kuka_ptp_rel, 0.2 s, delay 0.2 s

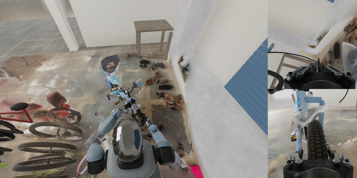R joints -60 68 11 84 20 -5 -7, 565 -137 381, 85 38 -36, 39 -92 -5, 64. L joints 22 -69 19 -71 33 -12 7, 678 -78 548, 67 -72 -17, -35 -10 -93, 8. Camera -130 -27 1670, 67 -4 -74, -9 -100 -3

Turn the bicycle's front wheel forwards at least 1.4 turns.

R: PTP_REL {A1 0.44, A2 0.31, A3 0.06, A4 -0.47, A5 0.22, A6 0.39, A7 -0.35}
R: GRIP(63.4)
L: PTP_REL {A1 0.18, A2 0.01, A3 -0.02, A4 -0.04, A5 0.06, A6 0.09, A7 -0.29}
L: GRIP(0.0)
